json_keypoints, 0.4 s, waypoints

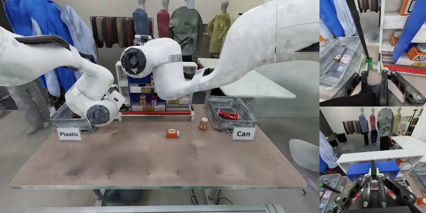R 629 61 343, 94 -5 -34, -5 -100 0, 18. L 592 252 125, 86 17 -48, 20 -98 1, 40. Camera -58 15 561, 83 -3 -55, -2 -100 2
{"right": {"points": [516.6, 66.8, 383.7, 630.4, 80.0, 343.1, 628.5, 41.9, 343.2]}, "left": {"points": [488.4, 232.1, 182.6, 597.6, 222.9, 125.1, 585.5, 282.1, 124.4]}}

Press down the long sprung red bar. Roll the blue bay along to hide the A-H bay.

{"right": {"points": [516.6, 114.2, 383.8, 629.8, 118.3, 342.9, 628.7, 98.1, 343.0]}, "left": {"points": [482.2, 269.7, 211.0, 591.0, 259.7, 148.7, 571.4, 332.6, 148.5]}}
